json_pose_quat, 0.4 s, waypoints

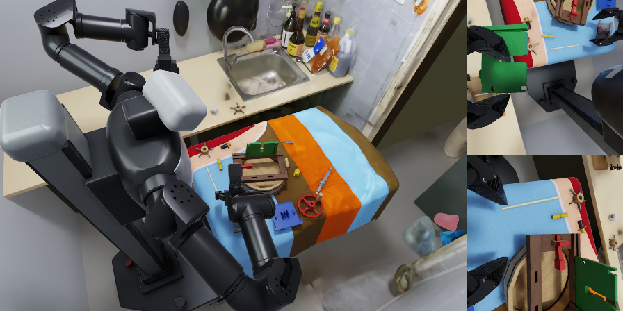R 251 -39 79, 19 55 -81, 94 -35 -2, 92. L 130 340 302, -19 -33 -92, -96 24 11, 61. Camera 32 -555 1146, 23 53 -82, 92 -40 0
{"right": {"position": [0.251, -0.039, 0.079], "rotation": [0.182, -0.782, -0.542, -0.249], "gripper": 0.092}, "left": {"position": [0.130, 0.340, 0.302], "rotation": [0.181, 0.612, -0.766, 0.072], "gripper": 0.061}}

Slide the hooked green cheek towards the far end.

{"right": {"position": [0.254, -0.035, 0.116], "rotation": [0.173, -0.752, -0.584, -0.251]}, "left": {"position": [0.193, 0.249, 0.301], "rotation": [0.327, 0.503, -0.793, 0.108], "gripper": 0.020}}
